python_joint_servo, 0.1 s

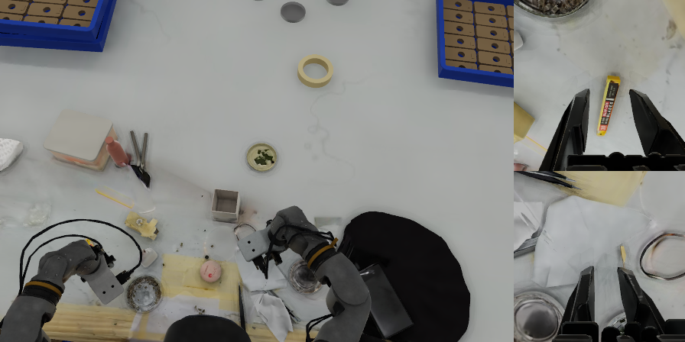R joints -67 -34 68 26 5 1 77, 281 -54 32, -20 24 -95, 84 54 -4, 22. L joints -18 89 -30 6 23 -39 -62, 202 315 35, 5 5 -100, -71 70 0, 36. Camera 39 -40 1030, 42 2 -91, 11 -99 2
right.servo_j([-1.173, -0.602, 1.180, 0.458, 0.091, 0.023, 1.341])
right.gripper.move(0.022)
left.servo_j([-0.316, 1.556, -0.524, 0.097, 0.409, -0.685, -1.083])
left.gripper.move(0.036)

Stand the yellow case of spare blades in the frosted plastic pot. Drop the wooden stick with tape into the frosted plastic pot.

right.servo_j([-1.215, -0.569, 1.191, 0.492, 0.081, -0.005, 1.347])
right.gripper.move(0.021)
left.servo_j([-0.307, 1.566, -0.519, 0.086, 0.450, -0.695, -1.047])
left.gripper.move(0.035)
